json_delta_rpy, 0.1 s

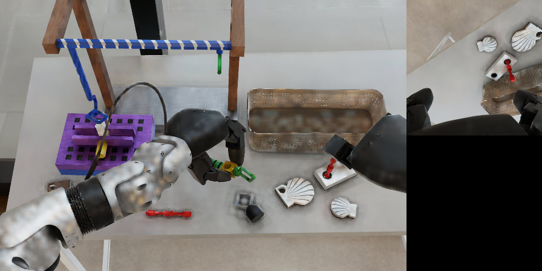R 313 -210 141, 21 -22 -95, 50 86 -8, 95, tips -29 42 124, -28 152 116, -53 60 56. L 338 -5 96, -13 -43 -89, 84 -53 13, 16, tips 1 71 126, 1 94 129, 42 40 58. Camera -3 -1 702, 55 5 -83, 6 -100 -2

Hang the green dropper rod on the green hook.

{"left": {"position": {"x": 1.0, "y": -1.1, "z": 7.5}, "rotation": {"roll": -3.4, "pitch": 1.1, "yaw": 1.3}, "grip": 0.00}}
